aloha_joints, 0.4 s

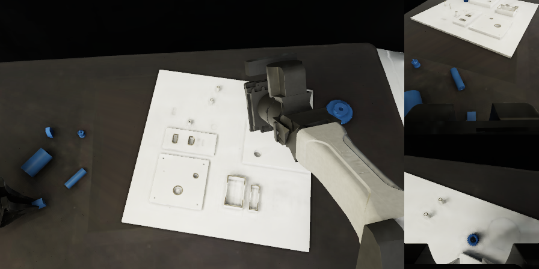R joints 8 117 83 -13 0 0, 506 -172 54, 68 11 -73, 16 -99 0, 31. L joints 30 120 78 -65 57 109, 348 314 25, 29 -80 -52, -94 -34 -1, 9. Camera 154 -14 735, 42 -4 -91, -7 -100 1
[0.530, 2.092, 1.366, -1.126, 0.999, 1.909, 0.12, 0.148, 2.039, 1.457, -0.235, -0.008, -0.004, 0.42]

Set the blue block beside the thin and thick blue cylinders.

[0.530, 2.092, 1.366, -1.126, 0.999, 1.911, 0.06, 0.148, 2.032, 1.452, -0.230, -0.004, 0.001, 0.42]
